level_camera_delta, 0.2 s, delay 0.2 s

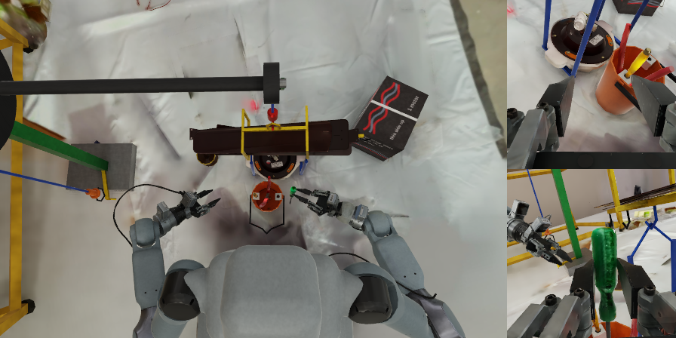R 73 1228 151, -92 0 39, 38 15 91, 21. L -237 1324 154, 71 51 48, 67 -30 -68, 49. Camera 1591, -6 98 19, 100 6 0

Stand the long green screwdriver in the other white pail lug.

R460482507512486496479 L500500500500500500501
